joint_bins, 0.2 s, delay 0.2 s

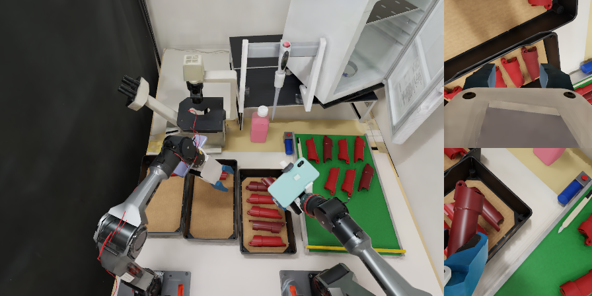R joints 26 56 -41 -4 41 122, 269 -168 132, 59 22 -78, 60 -76 24, 32. L joints -22 95 -84 -19 67 51, 315 26 155, 17 -41 -90, 89 -32 32, 49. Camera -117 25 1007, 56 2 -83, 1 -100 -2

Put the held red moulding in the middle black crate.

142 130 126 122 128 128 52 123 127 127 129 129 128 107
